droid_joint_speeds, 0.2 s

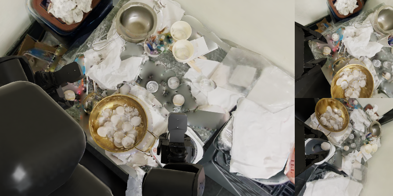R joints 14 -25 24 -129 1 75 18, 297 -141 111, 35 27 -90, 62 -79 0, 39. L joints 29 25 -15 -127 -3 74 -13, 195 216 41, 21 -12 -97, -49 -87 0, 58. Camera 133 -174 1351, 16 14 -98, 64 -77 0

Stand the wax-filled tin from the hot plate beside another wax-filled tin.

[-0.60, -0.20, 0.51, 0.45, -0.02, -0.24, 0.31, 0.65, 0.00, 0.00, 0.00, 0.00, 0.00, 0.00, 0.00, 0.40]
